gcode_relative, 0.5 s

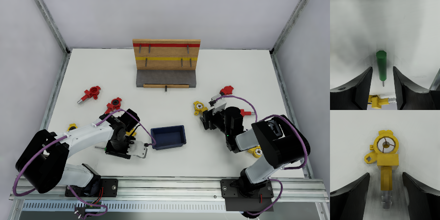R 322 -172 27, 80 46 -39, 49 -87 -1, 54. L 153 229 22, -1 1 -100, -98 19 2, 36. Camera -174 16 938, 50 0 -87, 1 -100 0

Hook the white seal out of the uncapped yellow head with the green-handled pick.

T1 G91 G1 X0.0 Y-0.3 Z-1.2 A0.0 B0.0 C0.0 S54.4
T2 G91 G1 X-0.2 Y-0.2 Z-5.8 A-0.1 B-0.1 C0.0 S35.8
